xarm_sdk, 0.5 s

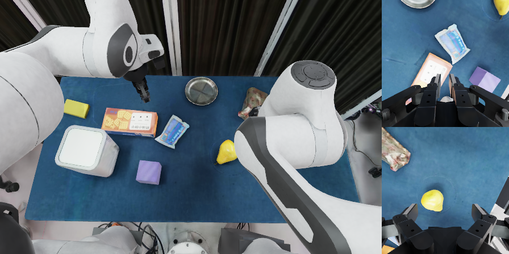R 344 -181 227, -2 -1 -100, -92 -38 3, 85. L 466 176 231, -13 -8 -99, -87 -47 16, 15. Camera 123 5 867, 36 3 -93, 8 -100 0
right.set_servo_cartesian([343.8, -180.9, 227.2, 178.4, -0.2, -67.6])
right.set_gripper_position(850)
left.set_servo_cartesian([465.5, 175.6, 230.8, 170.9, -0.5, -61.6])
left.set_gripper_position(149)

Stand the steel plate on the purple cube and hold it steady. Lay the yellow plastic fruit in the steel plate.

right.set_servo_cartesian([350.3, -163.1, 204.5, 178.8, -0.3, -60.3])
left.set_servo_cartesian([508.2, 152.8, 210.4, 168.5, -0.4, -51.9])
left.set_gripper_position(146)
